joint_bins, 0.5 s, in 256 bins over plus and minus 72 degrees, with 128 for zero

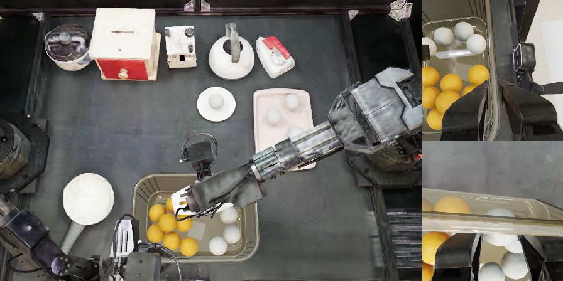R joints 20 31 -8 -9 77 102, -127 -33 46, 19 -9 -98, 17 -98 12, 32. L joints -47 11 21 56 43 -83, -258 64 127, 6 -71 -71, -100 1 -9, 7. Camera -294 -12 867, 35 -2 -93, -3 -100 1

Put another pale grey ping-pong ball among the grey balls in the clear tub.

128 128 129 128 127 128 171 128 128 128 128 128 128 0
